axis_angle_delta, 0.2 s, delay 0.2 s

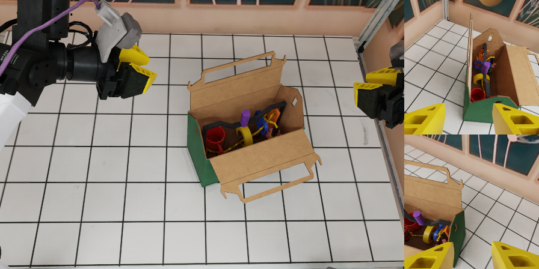R 348 -332 355, 74 48 -47, 56 -82 4, 30. L 380 61 351, 26 -86 -45, -93 -35 14, 40. Camera 1 -4 859, 44 -5 -90, -3 -100 5

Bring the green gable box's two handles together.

right position: -1.6 0.7 0.6; rotation: 0.67 0.60 0.43 3.2; gripper: 3.0
left position: 2.4 -5.3 -0.9; rotation: 0.83 0.56 -0.01 3.4; gripper: 4.1
